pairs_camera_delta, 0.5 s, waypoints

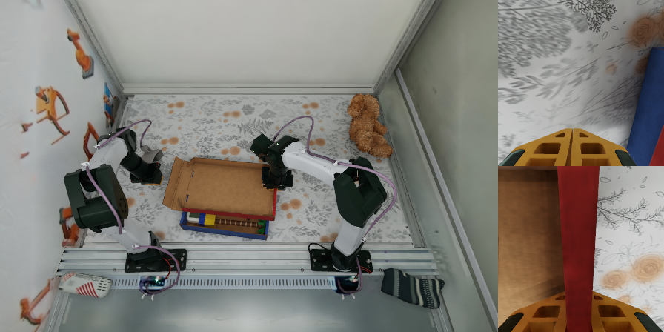R 94 76 962, 2 50 87, 99 8 -7, 8. L -328 59 978, 32 50 80, 94 -8 -32, 0. Camera 946, 0 -50 -87

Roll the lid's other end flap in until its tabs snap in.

R: position x=+0 y=+0 z=+0 rotation rx=+0.0 ry=+0.1 rz=+0.0 grip=-8 | L: position x=+7 y=-2 z=+5 rotation rx=+0.3 ry=+2.9 rz=-1.5 grip=+1
